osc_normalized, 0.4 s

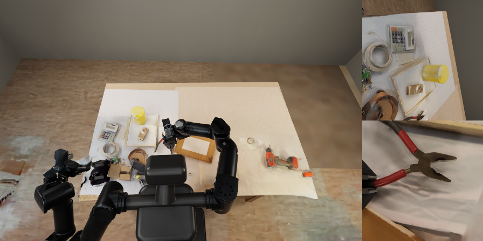R 410 -8 34, -1 0 -100, 20 -98 0, 11. L 254 440 277, 74 -30 -60, -38 -93 0, 107. Camera -138 -41 1308, 51 -3 -86, -4 -100 2

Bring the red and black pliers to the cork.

[-0.001, -0.002, 0.124, 0.000, 0.000, 0.000, 1.00, 0.000, 0.000, 0.000, 0.000, 0.000, 0.000, -1.00]
